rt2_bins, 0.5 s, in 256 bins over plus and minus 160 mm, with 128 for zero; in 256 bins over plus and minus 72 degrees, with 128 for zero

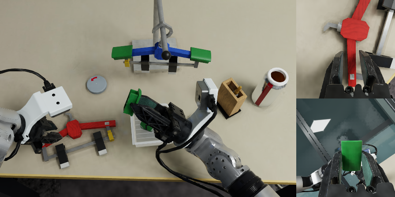R 305 20 198, 29 80 53, 82 8 -57, 27. L 314 208 28, 24 -37 -90, -82 -57 2, 24. Camera 68 -2 670, 46 0 -89, 0 -100 0

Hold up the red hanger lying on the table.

0 128 128 128 128 128 128 255 130 125 119 128 128 128 182
